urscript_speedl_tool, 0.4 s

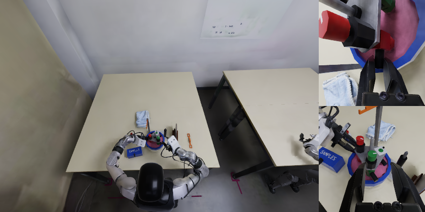R 27 843 354, -60 35 72, 75 -5 66, 36. L -116 968 422, 72 63 30, -25 63 -74, 13. Camera 1072, -1 79 62, 100 2 0

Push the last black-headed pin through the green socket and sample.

speedl(in_tool([0.000, 0.002, -0.002, -0.01, -0.01, -0.01]), a=5) # right
rq_move(141) # right
speedl(in_tool([0.000, 0.000, 0.000, 0.00, 0.00, 0.00]), a=5) # left
rq_move(255) # left
